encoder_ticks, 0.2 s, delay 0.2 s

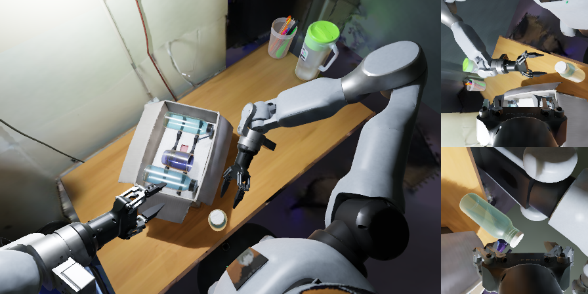R joints -139 -32 66 109 -91 18 61, 230 -86 211, -44 82 -37, -64 0 77, 92. L joints 87 18 -68 -128 -41 -19 51, 311 50 434, 8 -77 -64, -39 56 -73, 57. Camera 147 11 963, 30 -25 -92, -63 -77 0
463,1690,2795,3290,1007,2251,2741,92,3042,2254,1271,597,1587,1830,2628,57

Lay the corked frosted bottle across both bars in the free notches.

402,1707,2765,3269,1123,2303,2731,92,3042,2254,1271,597,1587,1830,2628,57
